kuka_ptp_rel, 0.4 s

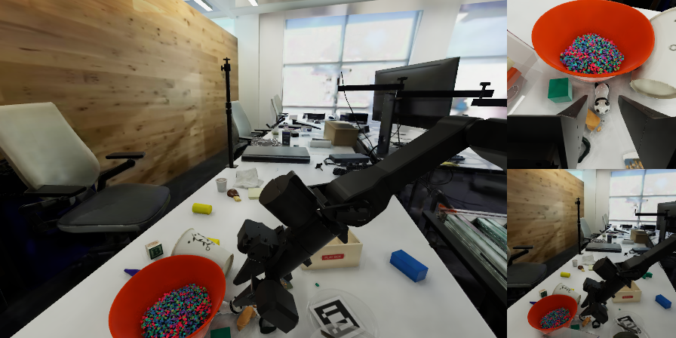R joints 21 138 103 -9 0 1, 583 227 49, 68 25 -69, 35 -94 0, 37. Camera 477 489 374, 27 -90 -33, -96 -28 -1

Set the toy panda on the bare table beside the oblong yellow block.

PTP_REL {A1 -0.27, A2 4.74, A3 4.66, A4 0.00, A5 -0.29, A6 -0.03}
GRIP(39.3)
